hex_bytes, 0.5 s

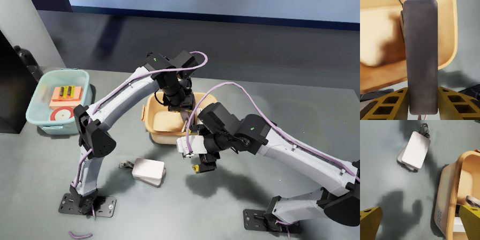R 58 636 320, -54 83 15, -21 -31 93, 93. L 34 622 480, 34 93 13, 94 -32 -16, 31. Camera 863, 2 82 57, 100 -3 0

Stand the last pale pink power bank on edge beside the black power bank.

8EB770942899750A2305B819709A8F8D18B2746FFF
